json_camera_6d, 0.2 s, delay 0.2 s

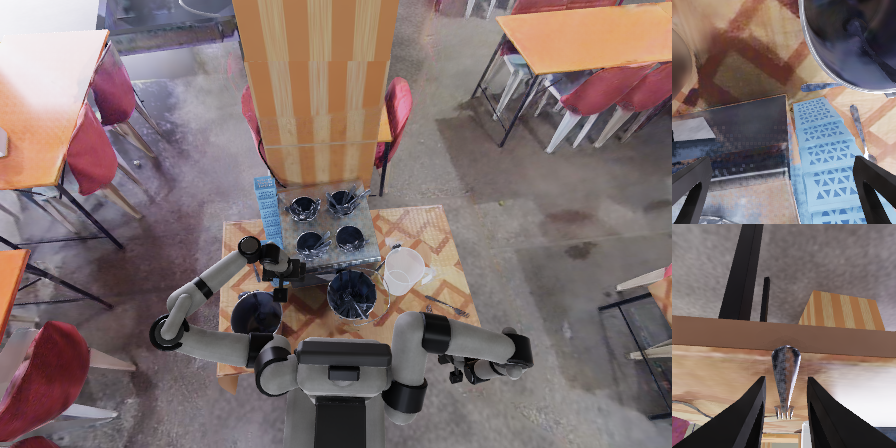R 399 451 1339, -12 -3 99, -98 18 -11, 26. L -168 183 1194, -2 49 87, -100 -3 -1, 89. Camera 1398, 2 -50 -87
{"right": {"position": [0.399, 0.451, 1.339], "rotation": [0.171, 0.984, 0.050, -0.978, 0.176, -0.112], "gripper": 0.026}, "left": {"position": [-0.168, 0.183, 1.194], "rotation": [-0.019, 0.872, -0.490, -1.000, -0.028, -0.010], "gripper": 0.089}}

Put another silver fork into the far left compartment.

{"right": {"position": [0.400, 0.455, 1.343], "rotation": [0.173, 0.984, 0.046, -0.978, 0.177, -0.107], "gripper": 0.000}, "left": {"position": [-0.168, 0.183, 1.194], "rotation": [-0.019, 0.872, -0.490, -1.000, -0.028, -0.010], "gripper": 0.090}}
